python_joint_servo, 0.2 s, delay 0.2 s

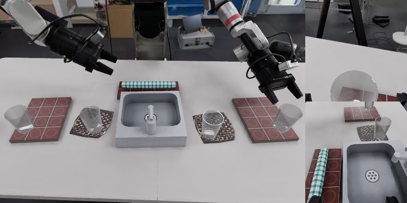R joints -47 -80 79 -110 10 -26 -44, 226 -122 203, 4 87 -49, 100 -4 0, 62. L joints 8 11 23 -82 -23 -18 48, 296 479 129, 92 28 -26, 29 -96 0, 87. Camera 811 32 600, -72 -1 -69, -2 100 0
right.servo_j([-0.823, -1.393, 1.383, -1.917, 0.181, -0.460, -0.765])
right.gripper.move(0.062)
left.servo_j([0.146, 0.194, 0.405, -1.434, -0.410, -0.318, 0.839])
left.gripper.move(0.087)

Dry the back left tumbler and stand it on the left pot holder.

left.servo_j([0.085, 0.197, 0.420, -1.333, -0.389, -0.362, 0.886])
left.gripper.move(0.088)
